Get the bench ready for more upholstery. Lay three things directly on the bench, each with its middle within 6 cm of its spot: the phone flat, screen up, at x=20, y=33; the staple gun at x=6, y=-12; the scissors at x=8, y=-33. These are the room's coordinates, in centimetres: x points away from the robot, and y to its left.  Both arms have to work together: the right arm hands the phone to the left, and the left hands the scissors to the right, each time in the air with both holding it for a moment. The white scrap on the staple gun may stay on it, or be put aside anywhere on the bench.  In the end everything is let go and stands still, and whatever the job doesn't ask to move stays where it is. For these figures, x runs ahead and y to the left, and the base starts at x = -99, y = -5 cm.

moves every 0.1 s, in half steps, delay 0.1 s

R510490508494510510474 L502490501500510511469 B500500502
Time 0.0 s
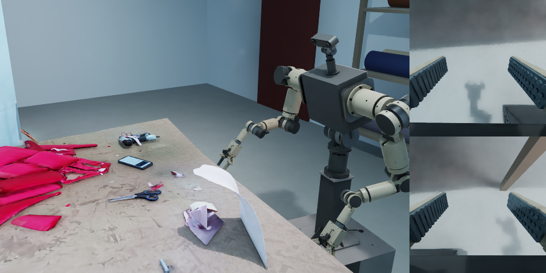C521 R523766806444580478465501594076e627708855 L619788612448582478463501593077e724707647 E500534

R521478517487520521474 L503478499499518523469
R529480520485520520482 L508474497499520523478
R526478521486516518500 L505470498500520522495
R521474523487512516500e568486508 L504462495500520522500
R518472525487510516500e562484508 L504456495500522522500
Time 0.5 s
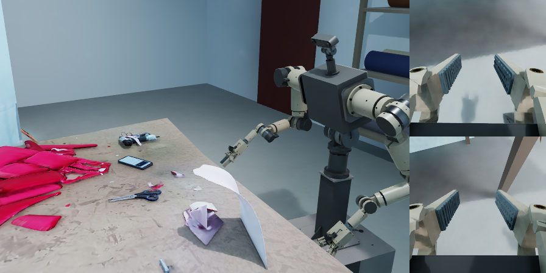C521 R528759812426564479479508598050e645706855 L619780612427567490481494598045e735702635 E500534

R516470526487506516500 L501452496501522520500
R513468527486504514500 L500448496501522518500
R510466530487502512500 L498442495501522518500
R508464529489498511500 L498438495501522518500
R505462530489496511500 L497434497501522518500
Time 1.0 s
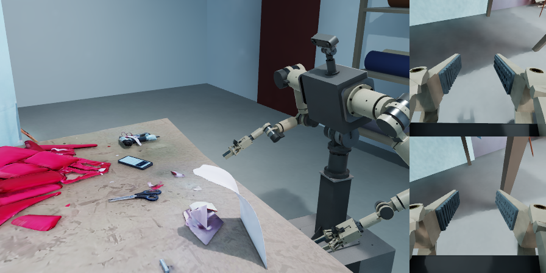C521 R530748819417550474480517596050e656701861 L618763611415552508504491599045e741690615 E500534

R503460529487494510500 L495432496501522518500
R501458529489492506500 L494428493502522516500
R500456528491490507500 L492424493503522514500
R498452527493488508500 L489422496501520513500
R495452528492486503500 L489420496501520513500
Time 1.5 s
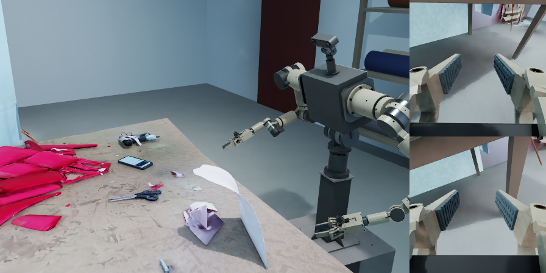C521 R530737826416540463471525592050e657695876 L616745610411538526525491596045e740677599 E500534

R495452524492484503500 L487416495501520513500
R495452524494484504500 L485414494501518513500
R493450523495482502500 L483410495502516512500
R493448523496482500500 L482410497500516511500
R492448520496482499500 L479410498500516511500
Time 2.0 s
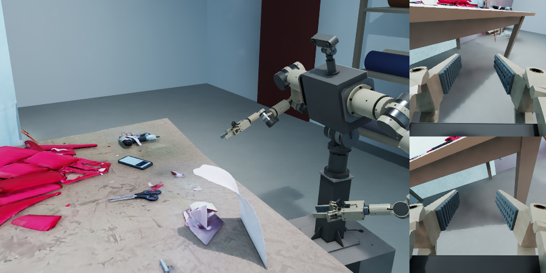C521 R529723832423535447456530585050e648682899 L612720609413526542542493590045e735664587 E500534

R491448518498480499500 L477410497499516508500
R490448515499480497500 L475406497499514508500
R490446515499480497500 L475406498499512508500
R491446511501480496500 L472406500498510506500
R489448511502480494500 L470406499498510506500
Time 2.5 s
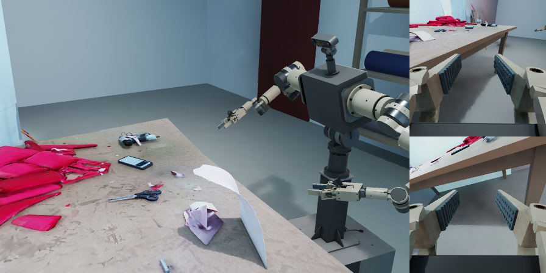C521 R526706837436535431440534573050e632657917 L605691608418519554555498584045e727650579 E500534

R489446506502480494500 L467406502497508507500
R488446504503482493500 L465406501496506505500
R489446500504482491500 L462408502497506503500
R490446498506482490500 L461408501496504505500
R490446494508482490500 L460408503494500504500
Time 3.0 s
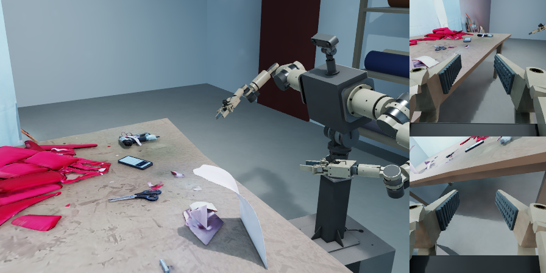C521 R523690837453541422431538561050e615630920 L595665608421517558560503580045e720638576 E500534

R489444489509484489500 L455410504493498501500
R488442487512486487500 L452412507493498501500
R490446483512484487500e427366440 L452416507493496501500
R495454474513486484500e441392433 L451418508492492499500
R493450474516490483500 L447420509490490498500
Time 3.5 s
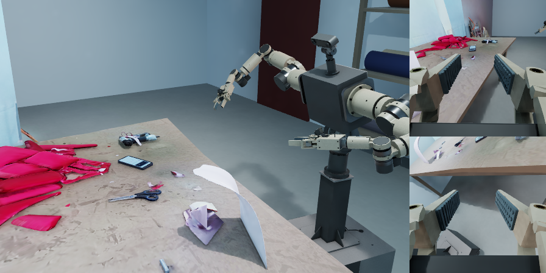C521 R521676833469552421427541555050e600602911 L583643609418520554556508582045e712624575 E500534

R494450467517492483500 L444422512490488498500
R495450464519494484500 L443428514488486497500
R498450458520496482500 L440432515486484497500
R499450454523498481500 L436434513486480497500
R500472474515498489500 L466464510492490499500
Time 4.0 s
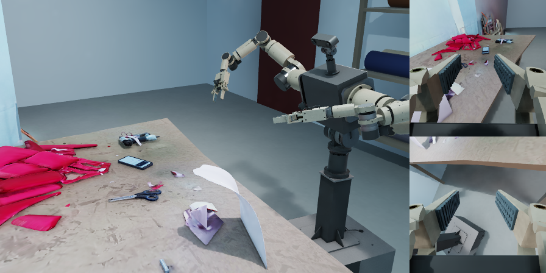C521 R520662823484570430432544559050e591581891 L566623612412527539544516589045e702603580 E500534

R498496495 L495494507
hold
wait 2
B505501499
B510501499
B515502499
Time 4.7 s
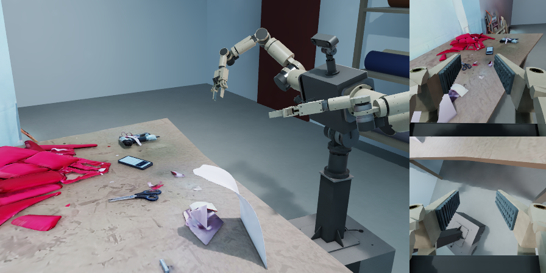C521 R520660821487573433433543560050e589576884 L563620613411528536541518589045e699598582 E500534

B518502499
B519503499
B519503499
B519503499
B520503499
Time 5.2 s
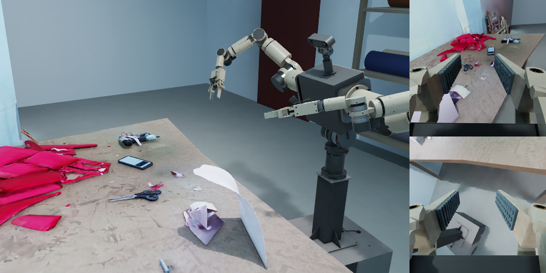C521 R515660819487573433433543560050e584576882 L558620610411528536542518589045e694598580 E500534

B520503499
B520503499
B520503499
B519503499
B519503499
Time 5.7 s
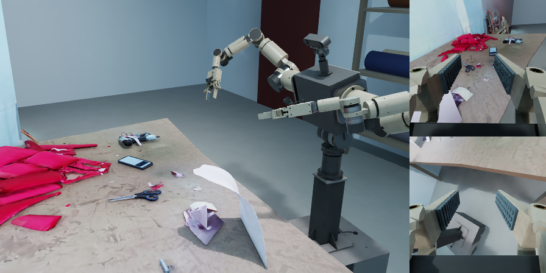C521 R508660816487573433433543560050e578576879 L552620607411528536542518589045e688598577 E500534

B519503498
B519503498
B519503499
B520503499
B520503499
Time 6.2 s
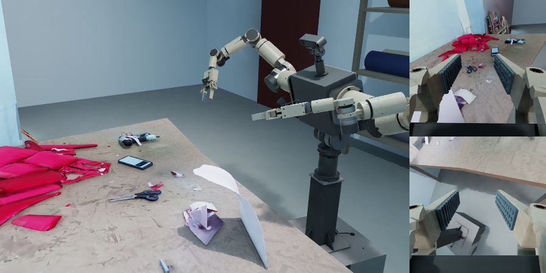C521 R504660813486573433433543560050e573576876 L546620605411528536542518589045e682598574 E500534

B520504499
B519504498
B519504498
B519503499
B519503499
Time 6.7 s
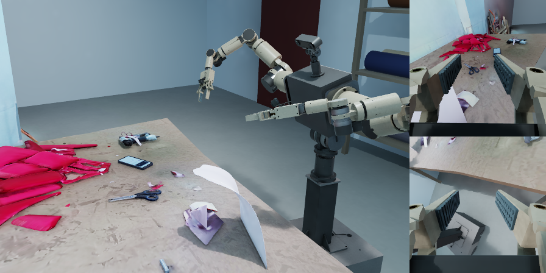C521 R498660811486573433433543561050e568576873 L540620602411528536542518589045e676598571 E500534

B520503499
B520503499
B520503498
B519503498
B519503499
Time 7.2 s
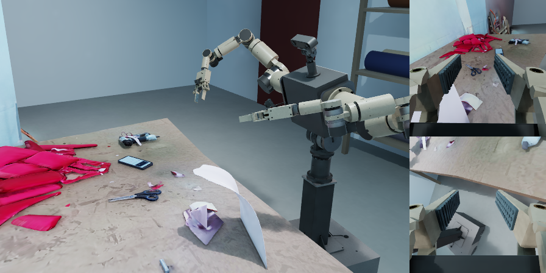C521 R493660808486573433433543561050e563576871 L534620599411528537542518589045e670598568 E500534

B519503499
B519503499
B519503499
B520503499
B520503498
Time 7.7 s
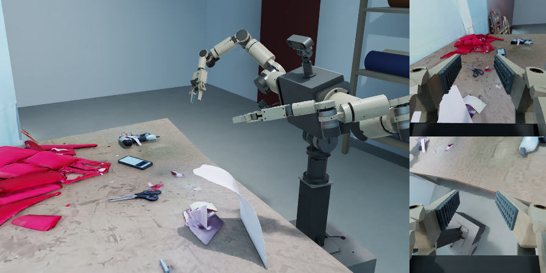C521 R487660806486573433433543561050e557576868 L528620597411528537543518589045e664598565 E500534

B520503498
B519503498
B519504499
B519504499
B519504499
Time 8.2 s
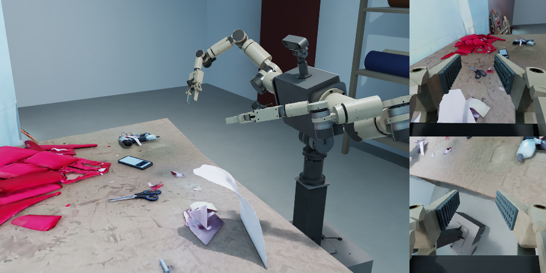C521 R482660803486573433433543561050e552576866 L522620594411528537543518589045e658598562 E500534

B520503499
B520503499
B520503499
B519503498
B519503498
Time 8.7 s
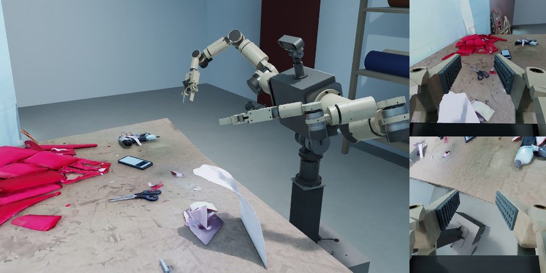C521 R476660801486573433434543561050e547576863 L516620592412528537543518588045e652598559 E500534

B519503498
B519503499
B519503499
B520503499
B520503499
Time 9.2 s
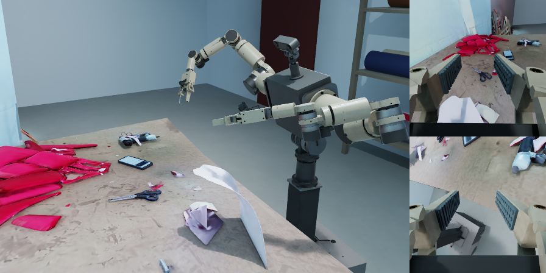C521 R471660798485573433434543561050e541576860 L510620589412528538543518588045e646598556 E500534

B520503499
B519503499
B519504498
B519504498
B519504498
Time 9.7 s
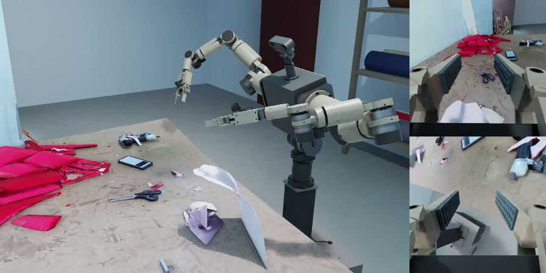C521 R465660796485573433434543562050e536576858 L504620587412528538543518588045e639598553 E500534

B520503499
B520503499
B520503499
B519503499
B519503498
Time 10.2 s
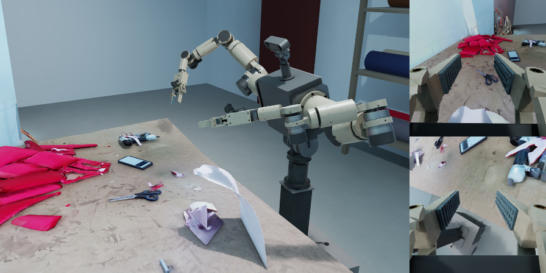C521 R460660793485573433434543562050e530576855 L498620584412528538544518588045e633598550 E500534

B519503499
B519503499
B519503499
B519503499
B519503498
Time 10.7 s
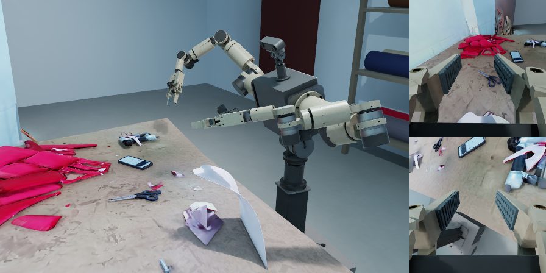C521 R454660791485573433434543562050e525576852 L492620581412528538544518588045e627598547 E500534

B520503498
B520503498
B520504499
B520504499
B519504499
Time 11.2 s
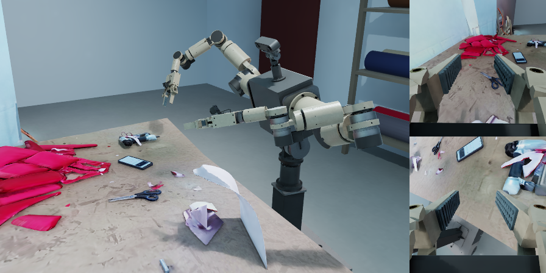C521 R448660788485573434434543562050e519576849 L485620579412528539544518588045e620598544 E500534

B519503499
B519503499
B519503499
B519503498
B519503498
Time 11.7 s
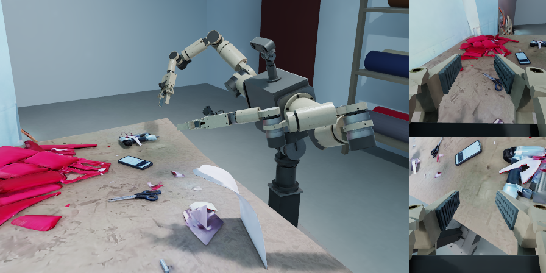C521 R442660786485573434435543562050e514576847 L479620576412528539544518588045e614598541 E500534

B520503498
B520503499
B520503499
B520503499
B519503499
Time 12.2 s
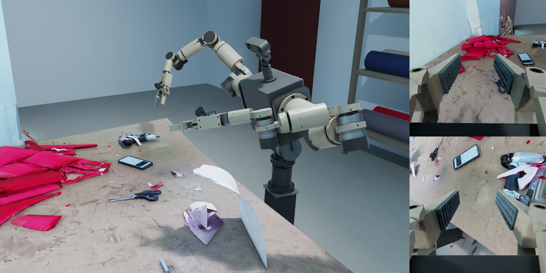C521 R437660784484573434435543562050e509576845 L474620574412528539545518588045e609598539 E500534

B519503499
B519504498
B519504498
B519504499
B519503499
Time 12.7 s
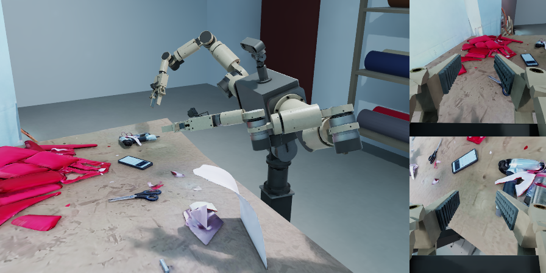C521 R432660782484573434435543563050e504576842 L468620572412528539545518588045e602598536 E500534

B519503499
B520503499
B520503499
B520503498
B519503498
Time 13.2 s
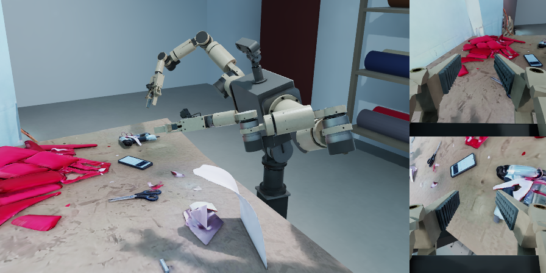C521 R426660779484573434435543563050e498576839 L461620569412528539545518587045e596598533 E500534

B519503499
B519503499
B519503499
B520503499
B520503498
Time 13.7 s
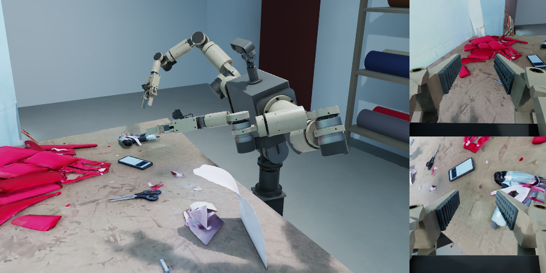C521 R421660777484573434435543563050e493576837 L456620567413528540545518587045e590598531 E500534

B520503498
B519504498
B519504499
B519504499
B519503499
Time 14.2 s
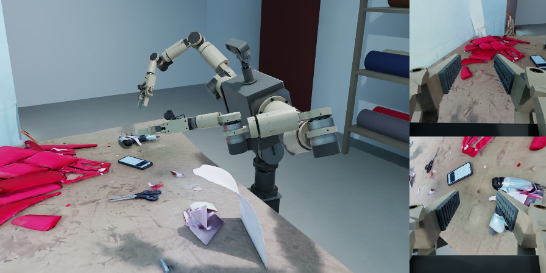C521 R415660774484573434435543563050e487576834 L449620564413528540546518587045e583598528 E500534

B514502499
B509502499
B505502499
hold
hold
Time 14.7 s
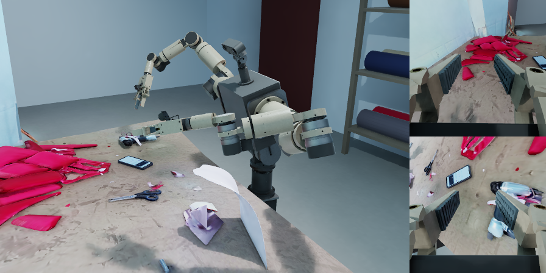C521 R412660773484573434435543563050e484576833 L446620563413528540546518587045e580598526 E498538

hold
hold
E460618
E460618
E486572
E499518
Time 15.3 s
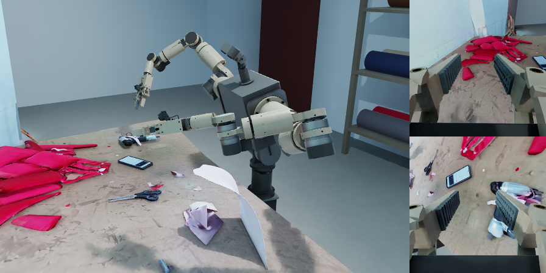C521 R412660773484573434436543563050e484576833 L445620563413528540546518587045e580598526 E492555

hold
hold
R496504497504500501500e497500495
R486514491514496501500e481494476
R474526478529492500500e460488445
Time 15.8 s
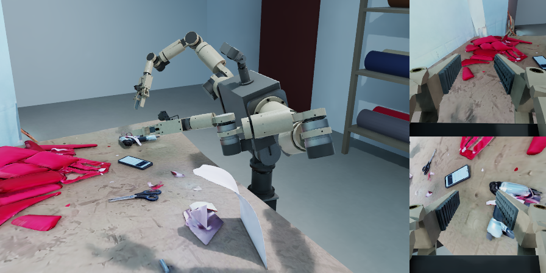C521 R411660773484575436435541564050e482576830 L445620563413528540546518587045e580598526 E492558

R461538461541490500500e444488417
R450546437544486503500e432498394
R445556407544484507500e425512377
R450566374539482510500e425530365
R461574339530480512500e431550358
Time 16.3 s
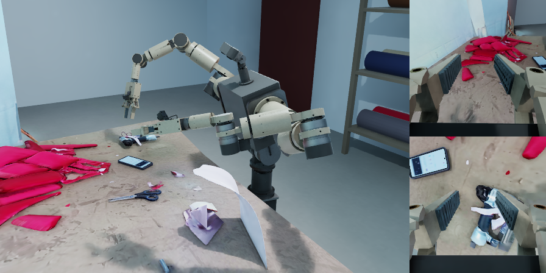C521 R397674752484594471426508566050e466579801 L445620563413528541546518587045e579598526 E492558

R480582314520482510500e441568359
R505586303511484508500e453580368
R529584304501488506500e471584382
R547576320494492501500e484580399
R551562351492496498500e494570419
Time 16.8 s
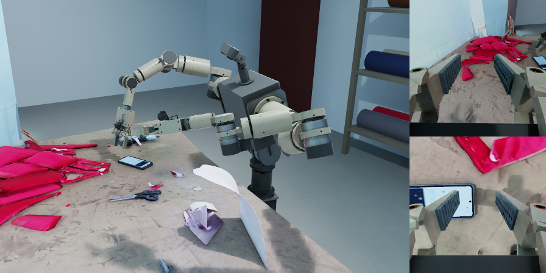C521 R397694705480595477418496557050e454595770 L445620563413528540546518587045e579598526 E492558

R546546393492498498500e501552443
R531526439495500497500e502528470
R510510480e502512488
R503502496
hold
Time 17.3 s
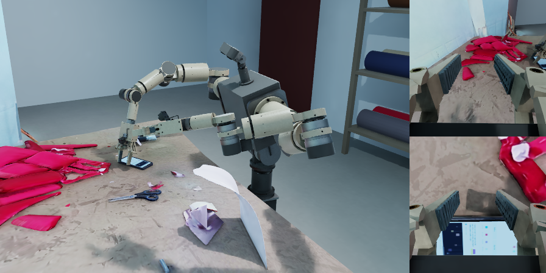C521 R405703684482594473417500556050e454606757 L445620562413528540546518587045e580598526 E492558

hold
hold
R502512502500500500515
R505524505502500500515
R507528508502500498510
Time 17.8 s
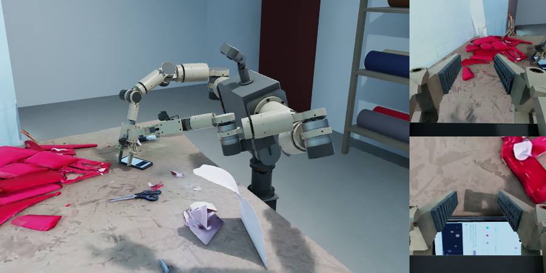C521 R405704685481594473417500556059e453606757 L445620562413528540546518587045e580598526 E492558

R505522505
R503518505502498498500
R503520505
R510514510502492498500
R519504518505486497500
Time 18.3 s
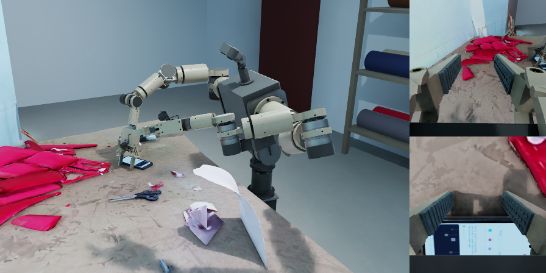C521 R407710687484595474415500553065e453609757 L445620563413528540546518587045e580598526 E492558

R518500520505486497500
R518502520505486497500
R517502518505488497500
R517500518506486499500
R518500520507482497500
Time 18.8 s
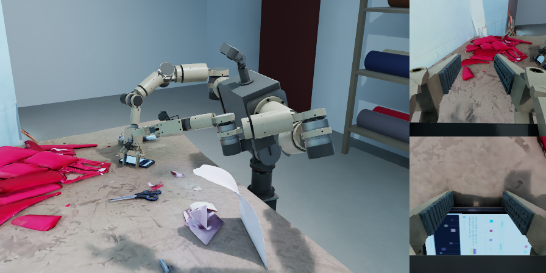C521 R413710692489597478409499541065e452607760 L445620563413528540546518587045e580598526 E492558

R518500520507482497500
R515502517506486499500
R515500517507484497500
R516500520509478496500
R514502519509480498500
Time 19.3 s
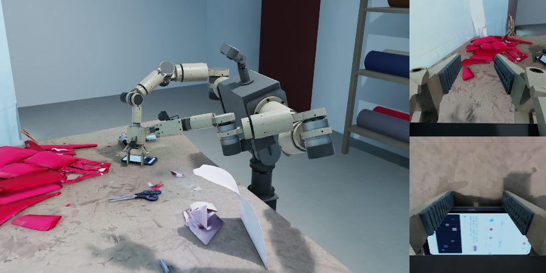C521 R417710697496599484403500524065e452606761 L445620563413528540546518587045e580598526 E492558

R514502521508480500500
R514500523509476498500
R512500521509480498500
R512502523508480500500
R511502525510476500500
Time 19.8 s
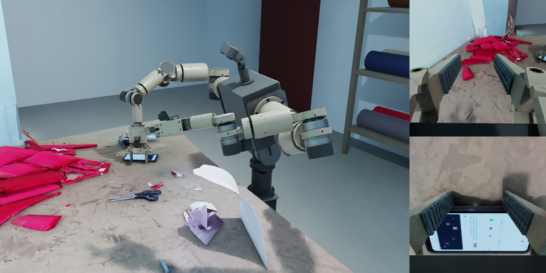C521 R421711703499600491400500505065e452606761 L445620563413528540546518587045e580598526 E492558

R510500522510480500500
R508500522508480502500
R507500526508476502500
R505500526510478500500
R505500526510480502500
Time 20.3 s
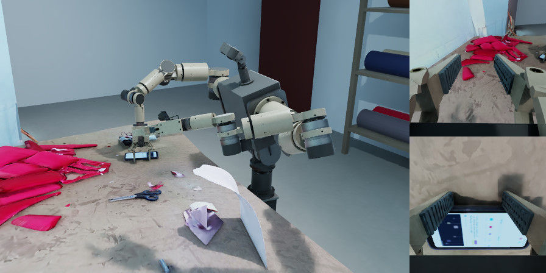C521 R423711709500600500401500483065e452605761 L445620563413528540546518587045e580598526 E492558

R505500526508478502500
R503500525508478502500
R502500519505486503500
R501498513506490501500
R504478499504494501500
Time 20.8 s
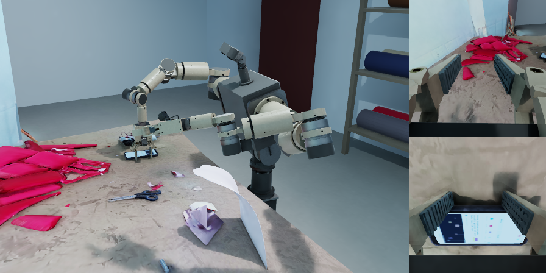C521 R424711715497600507406500466065e453602761 L445620563413528540546518587045e580598526 E492558

R508458483
R502450488498500500476
R498448498498500500476
R500470500500500500484
R500494500
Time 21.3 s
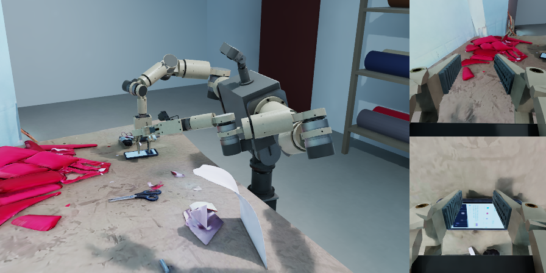C521 R425699714497600508406500465041e456598761 L445620563413528540546518587045e580598526 E492558

hold
hold
R498500500500502500500e500500500
R494502499500510502500e500502500
R488504500497518504500e497502504
R482502500495526503500e497502505
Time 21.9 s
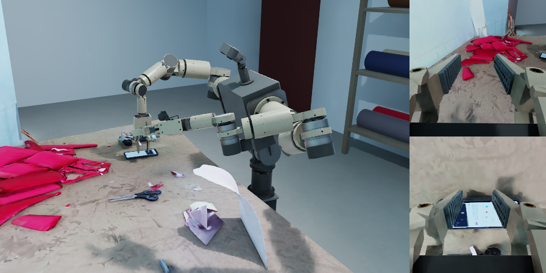C521 R424700713496600507404498472041e456598761 L445620563413528540546518587045e580598526 E492558

R475502501495534505500e496502507
R469502500492540507500e494504507
R467502499491546506500e494504509
R465502503491550506500e494506509
R461502502491552506500e494506509
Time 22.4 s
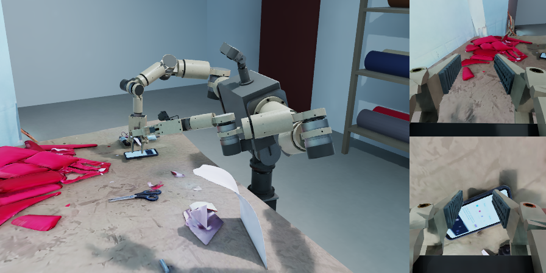C521 R416700713493600502401492508041e454598763 L445620563413528540546518587045e580598526 E492558

R458502504491554506500e492508507
R458502506489556506500e494506511
R456502505487556505500e494506511
R456500507487554505500e494506511
R460500508489552506500e494506509
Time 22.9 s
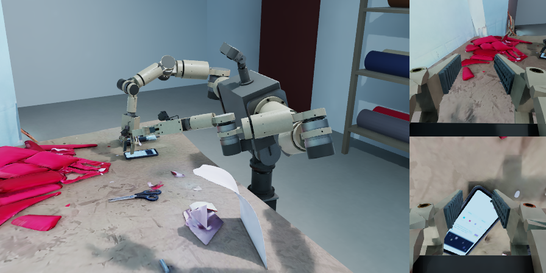C521 R403700714485599495423492564041e452600765 L445620563413528540546518587045e580598526 E492558

R461500508489550504500e494506507
R463500509487546503500e494506509
R467500510489540504500e496504509
R472498508491534502500e497504505
R476498507493528503500e497504505
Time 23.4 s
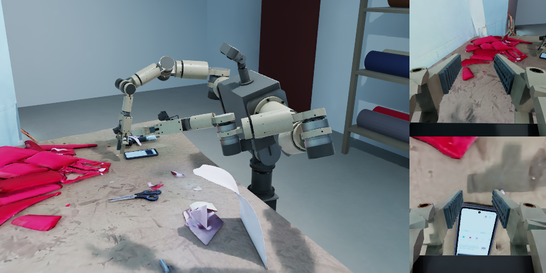C521 R393700716479598492457498590041e451601767 L445620563413528540546518587045e580598526 E492558

R483500505494520501500e497502504
R491500502496510501500e500500502
R497500504e500500502
hold
hold
